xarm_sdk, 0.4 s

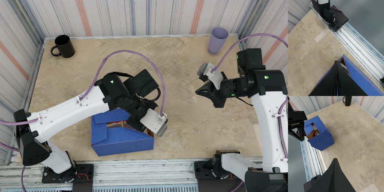R 204 -192 296, 29 67 -68, 88 -46 -7, 0. L 109 -37 235, -19 -50 -84, -77 61 -19, 0. Camera -169 -2 936, 50 0 -87, -2 -100 -1
right.set_servo_cartesian([204.1, -192.2, 296.3, -173.7, -46.7, 57.8])
right.set_gripper_position(0)
left.set_servo_cartesian([109.2, -37.4, 235.4, -167.4, -30.1, -135.1])
left.set_gripper_position(0)

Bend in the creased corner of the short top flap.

right.set_servo_cartesian([201.6, -190.5, 304.4, -179.1, -50.0, 64.6])
left.set_servo_cartesian([112.0, -52.9, 222.5, -166.0, -29.6, -134.8])
